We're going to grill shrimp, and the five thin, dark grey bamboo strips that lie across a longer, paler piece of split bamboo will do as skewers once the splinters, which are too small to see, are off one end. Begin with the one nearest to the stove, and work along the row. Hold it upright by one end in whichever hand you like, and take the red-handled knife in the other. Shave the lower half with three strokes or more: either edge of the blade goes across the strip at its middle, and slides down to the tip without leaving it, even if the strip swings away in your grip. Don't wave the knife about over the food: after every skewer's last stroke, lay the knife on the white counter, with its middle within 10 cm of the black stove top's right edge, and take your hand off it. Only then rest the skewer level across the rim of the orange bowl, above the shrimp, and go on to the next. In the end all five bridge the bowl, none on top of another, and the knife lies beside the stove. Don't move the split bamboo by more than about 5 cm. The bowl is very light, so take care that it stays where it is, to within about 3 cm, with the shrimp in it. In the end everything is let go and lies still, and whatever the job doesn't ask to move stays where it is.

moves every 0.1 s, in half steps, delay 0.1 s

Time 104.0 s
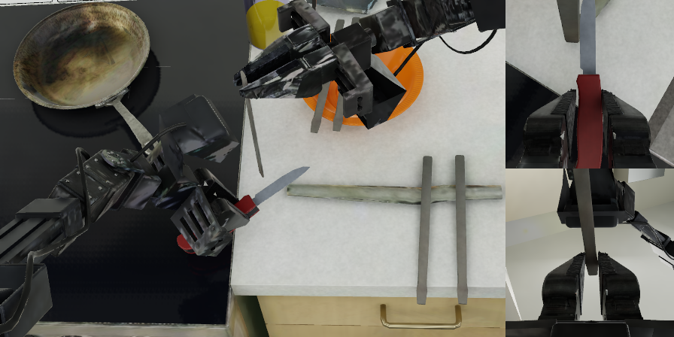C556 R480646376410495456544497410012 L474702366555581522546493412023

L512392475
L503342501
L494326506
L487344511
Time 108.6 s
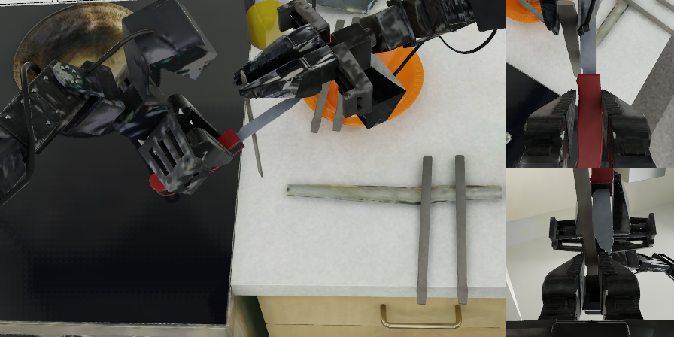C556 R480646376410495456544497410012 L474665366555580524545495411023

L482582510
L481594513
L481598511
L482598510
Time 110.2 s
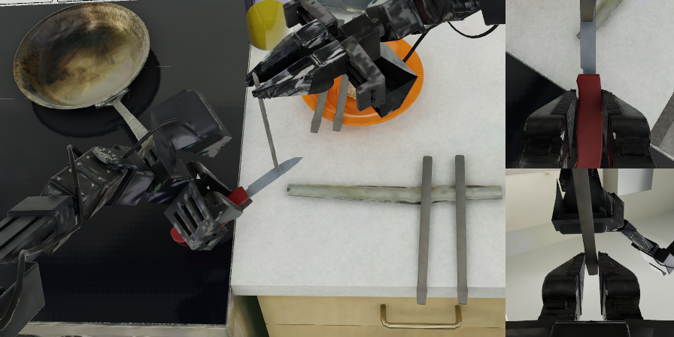C556 R486647379414507449551501414012 L472700370553580527551495414023

R552518547553478463490 L513518500489460506490
R538530542554476460490 L521510505490452508490
R530536538556474459490 L521500512490450508490
R527544535556474459490 L520496516493448509490
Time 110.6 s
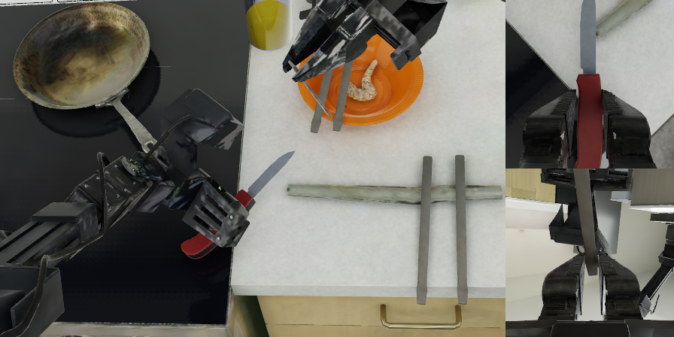C556 R493652384426538444563510423012 L474702371543584533571491431023

R523548535558472459490 L517500517493450511490
R523554535558472459490 L516502522494452513490
R525556540558472461490 L517506526496452512490
R526560544558472461490 L516526522494456515490
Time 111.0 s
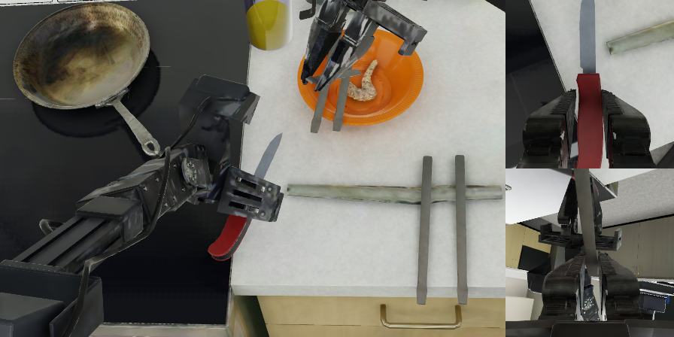C556 R497664388449570450578513439012 L478701374527588540592489462024

R530564549558472461490 L512548515493460515490
R531570553560470460490 L509554507494474513490
R535576551558470459490 L504554505495482510490
R535584551555472462490 L501546502498492507490
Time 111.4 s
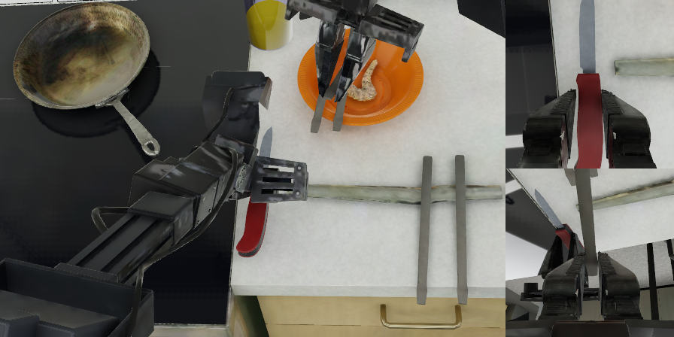C556 R502677394476592470590509457012 L481705377512590541599493487024

R536594549551472463490 L498540501
R532584538537480472490 L502530499
R523574524523486479490 L504524499
R515548512511492488490 L503520497
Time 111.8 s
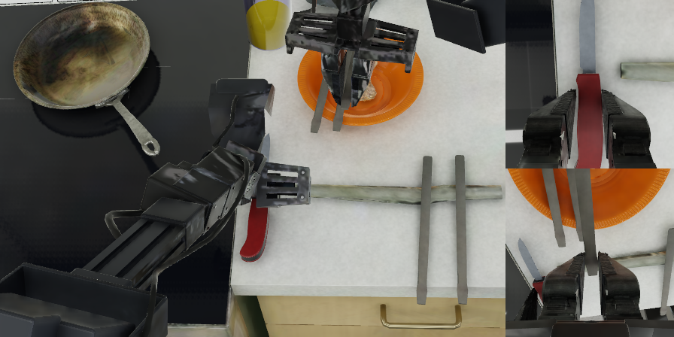C556 R507690401497600494596501471012 L480709378509591541599495490024

R510530503504496494490 L503516497
R504516501 L504516499
R506516500 L503516497
R504512501 L503516497
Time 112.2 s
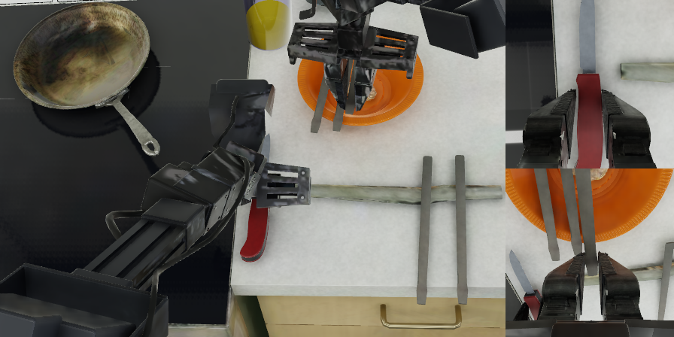C556 R508693402500600498596499473012 L480710378509591541599495489024

R502512499 L503512497
R504510499 L502508499
R504508499 L502504499
R502504499
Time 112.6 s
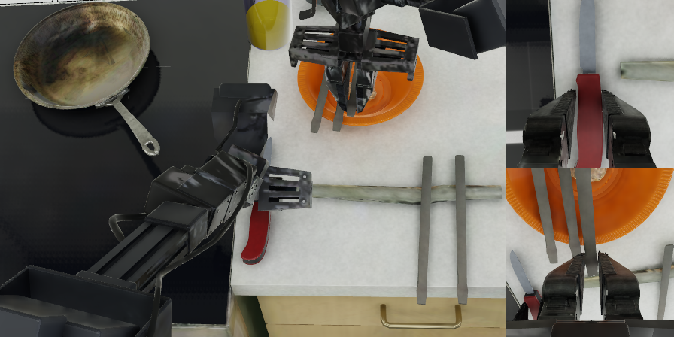C556 R508695402501600498596499473012 L481711378509591541599496489024

hold
hold
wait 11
L499500498498498501519
L500500500498498501519
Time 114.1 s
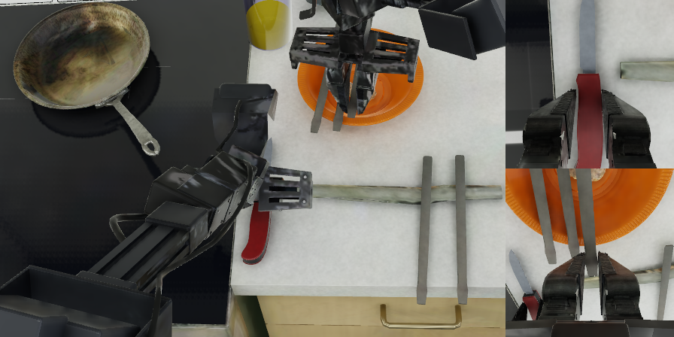C556 R508695401501600498596499473012 L481711378509591541599496489024

L503498501500500500516
L501496502
hold
hold
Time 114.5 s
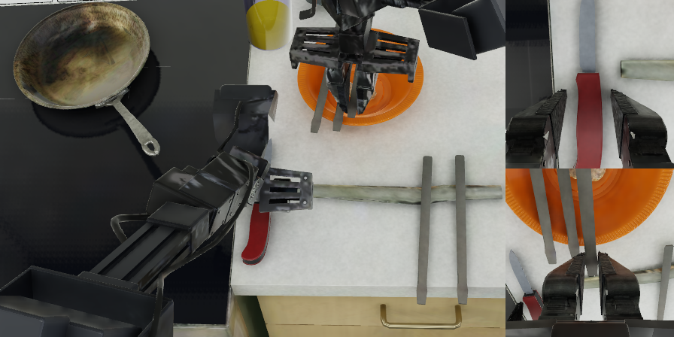C556 R508695401501600498596499473012 L481712377508591541599496489041

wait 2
L499496503
L498486501
L498474501
R504508501500496500490 L497446491
R510514499498490501490 L497416486
R510524499498490501490 L499410485
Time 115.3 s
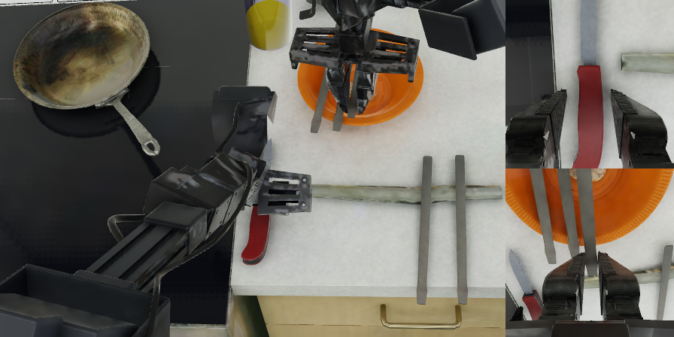C556 R508696401501600498597499476012 L480707375508591540599496489041

R512530498498492501490 L502420487
R510528499 L499450492
R509518501 L499470498
R508512499 L501480502
